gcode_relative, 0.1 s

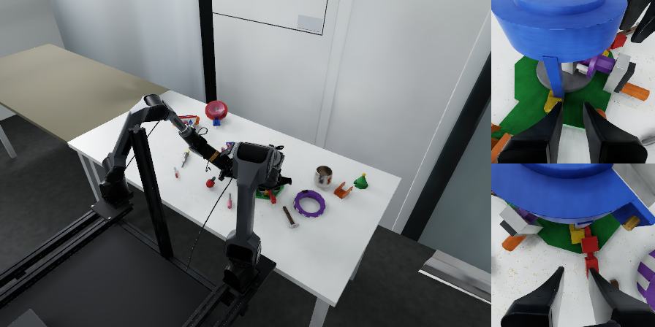R 329 -173 62, 19 15 -97, 63 -77 1, 26. L 369 -13 35, 31 -75 -58, -93 -38 0, 23. Camera -458 -636 948, 63 45 -63, 59 -81 1

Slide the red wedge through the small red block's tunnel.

T2 G91 G1 X-0.4 Y0.1 Z-0.5 A0.0 B0.0 C0.0 S22.6
